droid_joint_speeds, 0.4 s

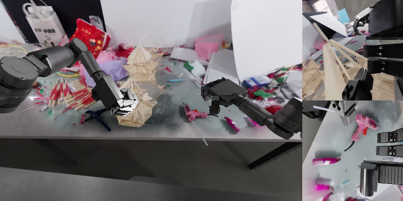R joints -68 58 -147 113 154 38 50, 518 -241 135, 1 0 -100, -100 5 -1, 64, tips -59 -55 143, -76 -129 142, -52 -146 140, -6 -90 64. L joints -158 -89 -135 1 6 -113 24, 470 146 191, 71 -40 -57, -58 -80 -15, 0, tips -58 100 106, -54 107 107, -27 119 111, -11 105 33. Torso joints 0. Base. Head 5 50. Camera 61 6 679, 64 7 -77, 10 -100 -1

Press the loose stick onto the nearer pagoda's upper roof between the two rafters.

[0.00, 0.00, 0.00, 0.00, 0.00, 0.00, 0.00, 0.47, 0.000, 0.000, 0.000, 0.000, 0.000, 0.000, 0.000, 0.000, 0.000, 0.000, 0.000, 0.000, -0.06, 0.06, 0.11, -0.16, -0.10, 0.09, 0.01, 0.95, 0.002, -0.007, 0.010, -0.001, 0.003, 0.003, -0.009, 0.028, 0.018, 0.000, 0.000, 0.000, 0.000, 0.000, 0.000, 0.000, 0.00, 0.00]
